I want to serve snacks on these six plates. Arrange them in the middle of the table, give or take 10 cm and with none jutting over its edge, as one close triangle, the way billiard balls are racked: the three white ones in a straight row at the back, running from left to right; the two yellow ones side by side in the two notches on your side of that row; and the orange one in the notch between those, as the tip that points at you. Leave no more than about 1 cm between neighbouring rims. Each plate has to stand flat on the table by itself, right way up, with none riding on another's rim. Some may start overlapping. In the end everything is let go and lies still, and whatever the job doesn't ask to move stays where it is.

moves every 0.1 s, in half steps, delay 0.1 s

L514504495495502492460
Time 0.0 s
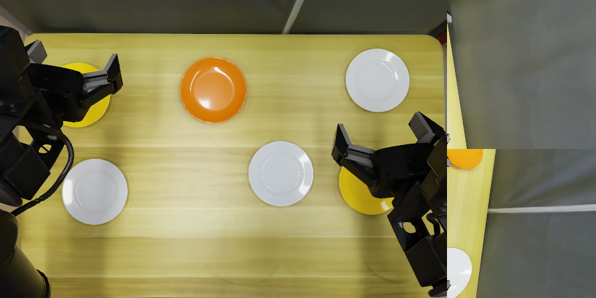C587 R553620269488555583599499515107e568618154 L444620295514555582599500483107e424622184

L525510490489504485460
L549532482477502468460
L566554476466498453460
L570572476460492449460
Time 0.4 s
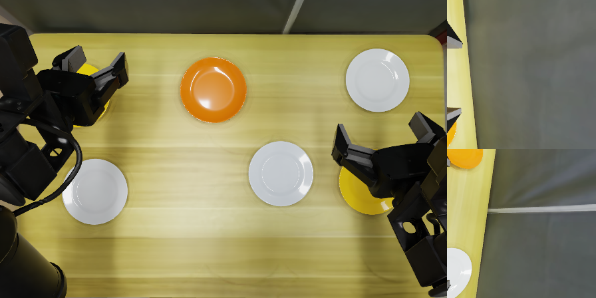C587 R553620269488555583599499515107e568618154 L452625292526561575597482482060e431623186

L558588475452486450473
L562600473448484450488
L558602477448482454500
L552604478449484462500e496500496
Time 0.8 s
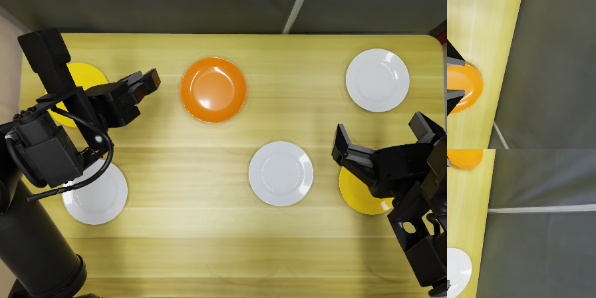C587 R553620269488555583599499515107e568618154 L465642288542571557585448502027e438623188

L554604475449486468500e496500502
L540588479456488478500
L533570483464492481500
L523542492479494486500e485498507
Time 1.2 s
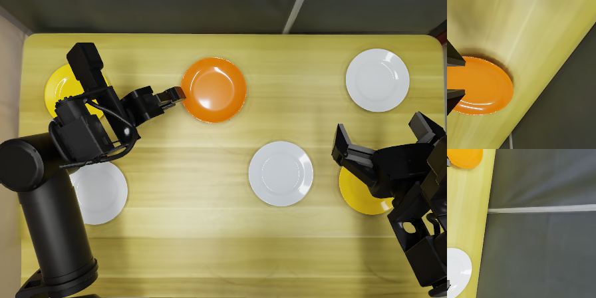C587 R553620269488555583599499515107e568618154 L474661283553576537571436530027e438623188

L514526495485496493500e472498502
L506514496494500499500
L504506498
hold
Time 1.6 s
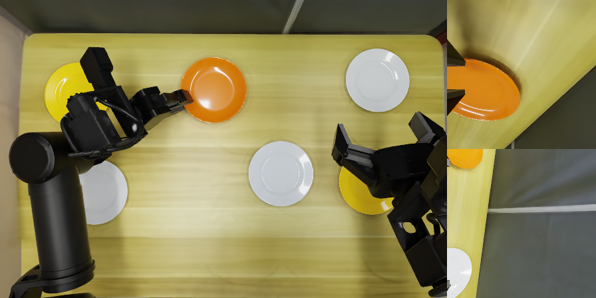C587 R553620269488555583599499515107e568618154 L476665282556576532566435538027e436623189

hold
L500504494
L501508490
L501506490
